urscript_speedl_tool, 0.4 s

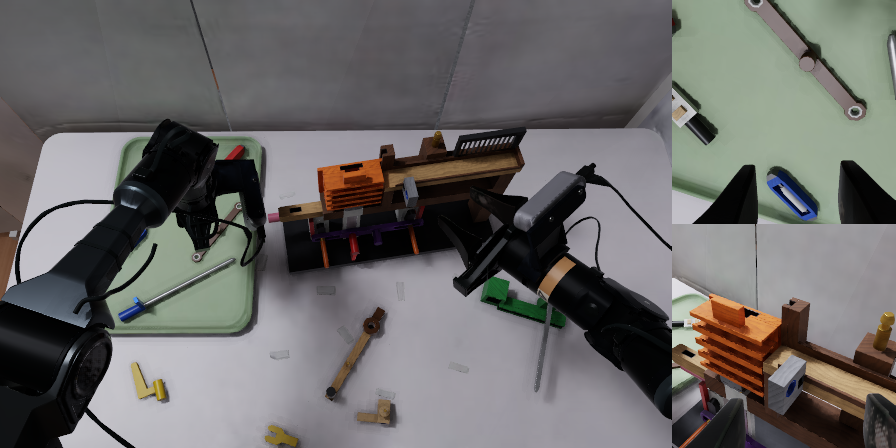R 157 598 290, -63 27 73, 75 -5 66, 51. L -211 731 358, -18 97 17, 22 21 -95, 35. Camera 864, 0 91 41, 100 0 0

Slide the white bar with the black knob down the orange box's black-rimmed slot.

speedl(in_tool([-0.001, 0.000, 0.000, 0.00, 0.00, 0.00]), a=5) # right
rq_move(122) # right
speedl(in_tool([-0.093, -0.113, 0.062, -0.24, 0.28, -0.98]), a=5) # left
rq_move(166) # left
